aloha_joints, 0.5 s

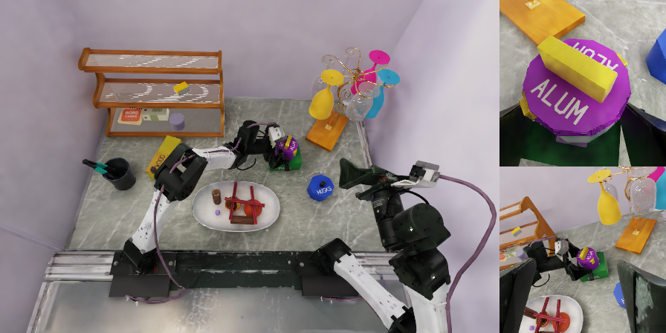R joints 31 23 67 -40 29 19, 163 -293 420, 100 4 5, 6 -93 -35, 89. L joints -41 135 90 28 34 11, 414 -171 82, 24 -94 -23, -97 -24 0, 88. Camera -156 5 976, 48 -4 -87, 0 -100 5
[-0.724, 2.355, 1.577, 0.480, 0.586, 0.200, 0.99, 0.544, 0.396, 1.163, -0.703, 0.502, 0.327, 1.00]

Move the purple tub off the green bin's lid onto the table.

[-0.723, 2.344, 1.577, 0.470, 0.577, 0.189, 0.99, 0.544, 0.396, 1.163, -0.703, 0.502, 0.327, 1.00]
